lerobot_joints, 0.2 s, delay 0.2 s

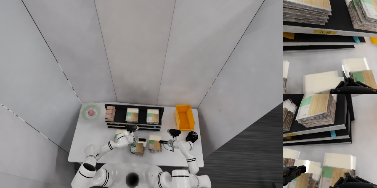R joints 3 100 -95 -104 -125 -74 192, 324 -194 107, 33 40 -85, 10 -91 -39, 0. L joints -38 -118 124 93 149 70 -234, 334 -48 103, 29 -44 -85, -20 -90 39, 0. Camera -99 -35 1416, 56 2 -83, 5 -100 1
{"right_j1.pos": 2.6, "right_j2.pos": 99.5, "right_j3.pos": -95.5, "right_j4.pos": -104.5, "right_j5.pos": -125.2, "right_j6.pos": -74.1, "right_j7.pos": 192.4, "right_grip.pos": 0, "left_j1.pos": -38.0, "left_j2.pos": -117.7, "left_j3.pos": 123.6, "left_j4.pos": 92.8, "left_j5.pos": 149.0, "left_j6.pos": 69.7, "left_j7.pos": -234.0, "left_grip.pos": 0}

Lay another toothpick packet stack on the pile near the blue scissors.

{"right_j1.pos": -4.1, "right_j2.pos": 99.9, "right_j3.pos": -94.1, "right_j4.pos": -105.3, "right_j5.pos": -124.2, "right_j6.pos": -72.9, "right_j7.pos": 187.1, "right_grip.pos": 0, "left_j1.pos": -39.1, "left_j2.pos": -119.0, "left_j3.pos": 130.1, "left_j4.pos": 92.8, "left_j5.pos": 152.2, "left_j6.pos": 67.2, "left_j7.pos": -241.3, "left_grip.pos": 0}
